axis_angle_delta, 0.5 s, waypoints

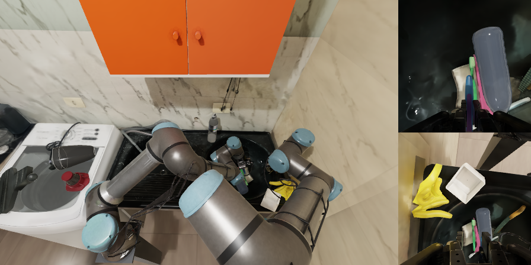R 310 -439 202, 8 1 -100, -12 99 0, 33. L 468 -357 -35, 4 -37 -93, -11 92 -37, 12. Camera -120 -48 971, 67 0 -75, 2 -100 2

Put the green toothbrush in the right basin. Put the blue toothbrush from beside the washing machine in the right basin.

right position: 0.0 0.0 0.0; gripper: 3.4
left position: -0.2 -4.2 -6.9; rotation: -0.45 -0.89 0.00 0.3; gripper: 3.4
